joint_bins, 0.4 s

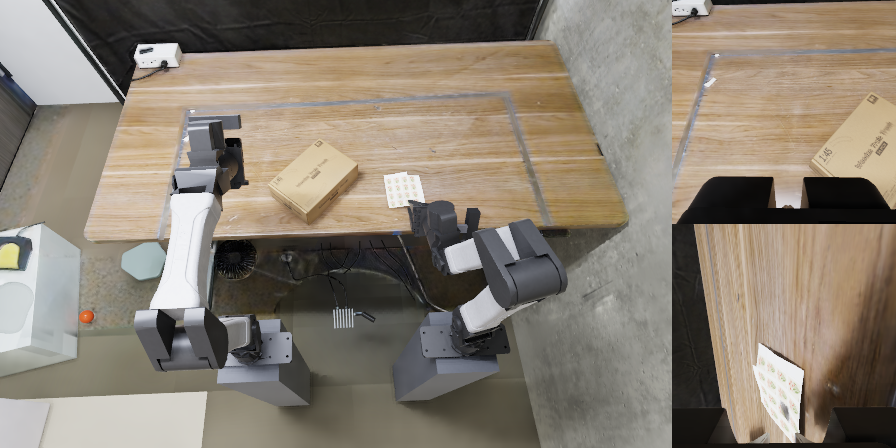R joints 13 88 15 41 12 97, 347 -165 37, 86 -2 -51, -51 1 -86, 20. L joints 0 72 71 -41 -1 1, 334 254 224, 74 2 -67, 0 -100 -2, 0. Camera -181 31 952, 47 0 -88, -4 -100 -2

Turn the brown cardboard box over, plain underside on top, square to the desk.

95 116 159 87 49 85 69 128 128 128 128 128 128 0
